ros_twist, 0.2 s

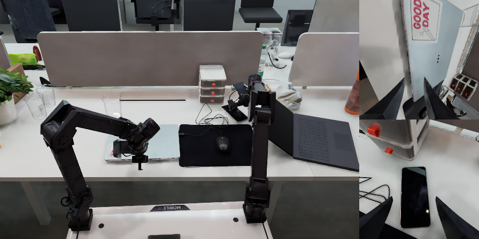R 612 -367 53, 59 22 -78, 34 -94 0, 86. L 273 106 70, 55 1 -83, 83 0 55, 39. Camera -623 -7 900, 80 -4 -60, -5 -100 0

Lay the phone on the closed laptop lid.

right_twist: {linear: {x: 0.026, y: 0.013, z: -0.031}, angular: {x: 0.00, y: 0.00, z: 0.00}}
right_gripper: {position: 0.086}
left_twist: {linear: {x: 0.000, y: 0.000, z: 0.000}, angular: {x: 0.00, y: 0.00, z: 0.00}}
left_gripper: {position: 0.040}
